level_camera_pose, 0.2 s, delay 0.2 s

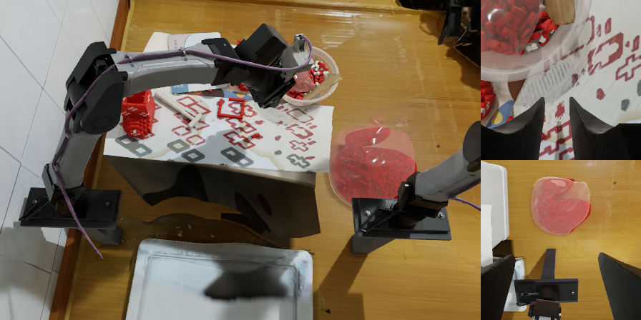R 450 563 519, 2 88 48, 100 -1 -3, 87. L 91 779 516, 60 76 24, 38 -1 -93, 25. Camera 868, 1 91 41, 100 -1 0
R612641380502588548600499497087 L523695379560576524538499407025

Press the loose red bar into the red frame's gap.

L514697370551584520536500407026
